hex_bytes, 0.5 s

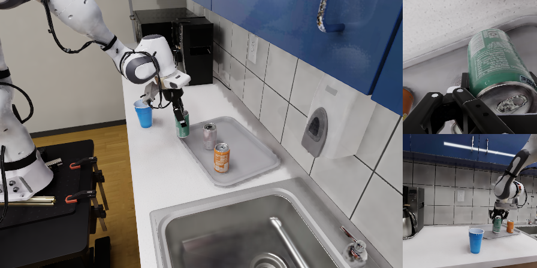R -77 553 895, 25 97 3, -10 0 100, 59. Camera 676, -1 57 82, 100 1 0

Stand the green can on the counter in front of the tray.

A6E73090F800800800CAF
